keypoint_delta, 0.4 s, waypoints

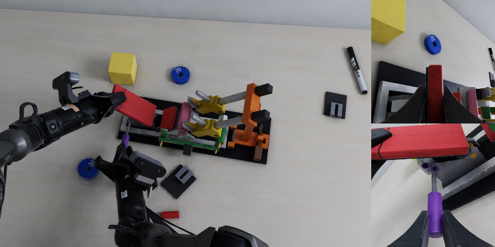R -142 895 328, -19 35 92, 69 71 -12, 14. L -157 832 433, 64 49 59, 67 -74 -11, 14. Camera 951, 0 91 41, 100 0 0

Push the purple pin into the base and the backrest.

R500500500510510498490490502 L510509499491509501510488498
